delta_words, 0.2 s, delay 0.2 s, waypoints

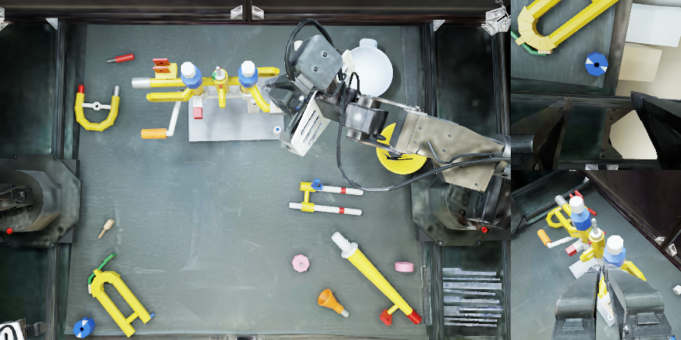R 30 548 168, -73 54 41, 53 7 84, 0. L -377 734 -279, 15 99 -2, 18 -5 -98, 61. Camera 857, 2 100 8, 100 -2 0

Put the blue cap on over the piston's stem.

R right 0 tipaway 0 L left 2 down 26 near 4 tipaway 1 cw 2 open 1
